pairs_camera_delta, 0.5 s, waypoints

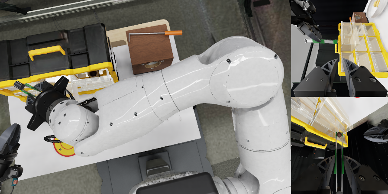R -302 -14 624, -70 -30 65, -52 84 -17, 23. L -402 94 720, 36 -91 18, 0 19 98, 21. Camera 1025, 0 -20 -98

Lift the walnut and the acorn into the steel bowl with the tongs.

R: position x=+80 y=+18 z=-14 rotation rx=+1.5 ry=-0.8 rz=-19.3 grip=-23 | L: position x=+30 y=-4 z=+6 rotation rx=+3.9 ry=+1.1 rz=-1.8 grip=-11
